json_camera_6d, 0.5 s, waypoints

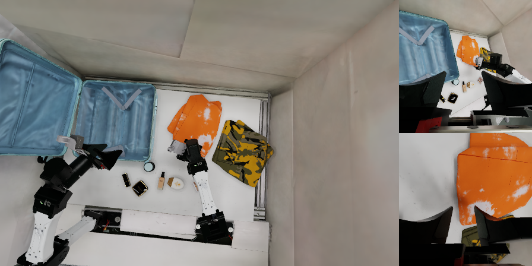R -47 93 1108, -36 -28 89, 46 -88 -9, 58. L -354 63 798, 50 -67 54, 83 22 -51, 95. Camera 1170, 1 -16 -99
{"right": {"position": [-0.047, 0.093, 1.108], "rotation": [-0.813, -0.378, -0.444, 0.460, -0.883, -0.090], "gripper": 0.058}, "left": {"position": [-0.354, 0.063, 0.798], "rotation": [-0.226, -0.706, -0.671, 0.834, 0.215, -0.507], "gripper": 0.095}}

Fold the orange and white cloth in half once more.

{"right": {"position": [-0.063, 0.084, 1.153], "rotation": [-0.811, -0.358, -0.463, 0.448, -0.888, -0.099], "gripper": 0.057}, "left": {"position": [-0.354, 0.063, 0.798], "rotation": [-0.226, -0.706, -0.671, 0.834, 0.215, -0.507], "gripper": 0.095}}
